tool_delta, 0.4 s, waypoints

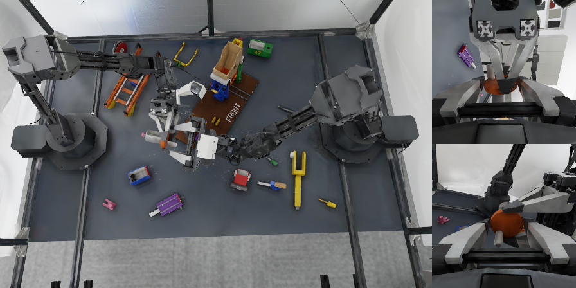R -146 779 261, -98 -1 18, 18 -32 93, 55. L -155 779 267, 5 27 -96, -8 -96 -28, 55. Camera 968, -1 95 30, 100 1 0

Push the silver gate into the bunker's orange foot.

R500500500500500500459 L500500500500500500507
